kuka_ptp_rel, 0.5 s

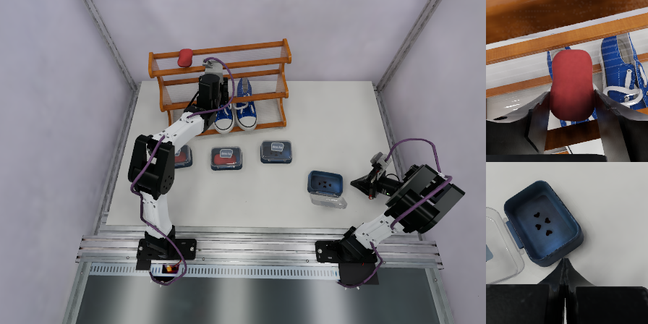R joints -48 95 46 -63 -64 -104, 231 -353 65, 55 73 -41, 74 -65 -16, 0. L joints -21 112 84 8 -18 -5, 554 150 181, 94 -3 -33, -4 -100 -2, 51. Camera -163 29 960, 47 2 -88, 2 -100 -1

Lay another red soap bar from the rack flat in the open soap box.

L: PTP_REL {A1 -1.21, A2 -13.04, A3 -13.91, A4 3.15, A5 5.80, A6 2.88}
L: GRIP(28.4)
